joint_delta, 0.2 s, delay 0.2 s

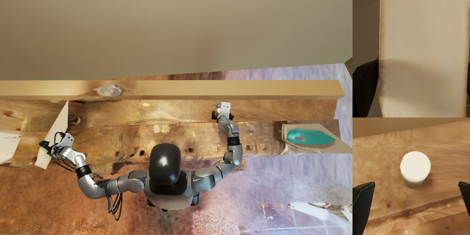R joints -56 -59 10 14 91 64 -36, 386 -271 60, 67 -11 -73, -17 -99 0, 80. L joints 39 80 63 12 29 35 -49, 123 593 179, 20 87 -45, -39 -34 -85, 74. Camera -40 -36 1045, 37 2 -93, 4 -100 -1

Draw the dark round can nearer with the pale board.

R502502496498500502498501 L541508549553542452483481
